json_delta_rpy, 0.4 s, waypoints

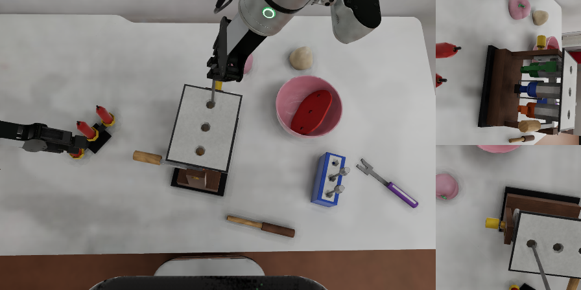R 395 -8 325, 0 35 -94, -100 0 0, 12. L 305 226 228, -2 -84 -54, -1 -54 84, 39. Camera 149 3 782, 27 -3 -96, -1 -100 3

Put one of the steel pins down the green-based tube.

{"right": {"position": {"x": 1.4, "y": 5.1, "z": -4.6}, "rotation": {"roll": -0.5, "pitch": 0.0, "yaw": 0.3}, "grip": 0.00}, "left": {"position": {"x": -0.1, "y": 0.0, "z": -0.1}, "rotation": {"roll": 0.1, "pitch": 0.0, "yaw": 0.0}, "grip": 0.65}}
